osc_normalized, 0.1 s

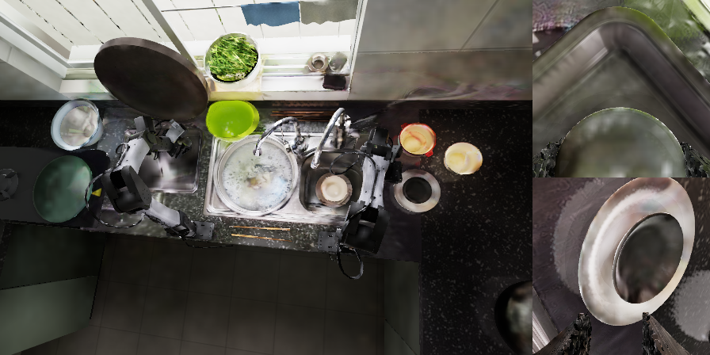R 231 -463 97, -13 -59 -80, -15 -78 60, 31. L 355 370 42, 32 -32 -89, -66 -75 4, 67. Camera -6 -211 1155, 20 19 -96, 9 -98 -17

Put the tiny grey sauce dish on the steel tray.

[0.000, 0.000, 0.000, 0.000, 0.000, 0.000, 0.36, 0.000, 0.000, 0.000, 0.000, 0.000, 0.000, -0.32]
